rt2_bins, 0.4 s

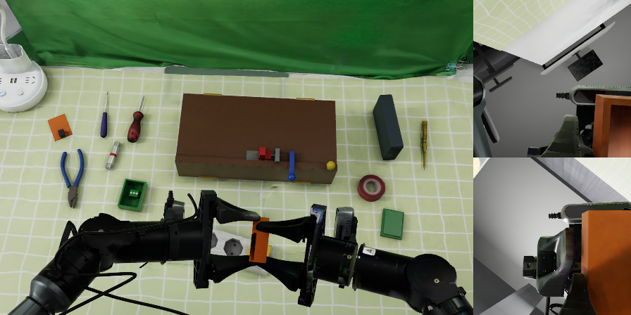R 208 -16 309, 23 94 -24, -78 3 -62, 46. L 222 4 287, 18 -94 -29, 79 -4 62, 65. Camera 11 9 1027, 42 3 -91, 7 -100 0

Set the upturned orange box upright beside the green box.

0 128 128 128 128 128 128 154 128 125 127 128 128 128 89
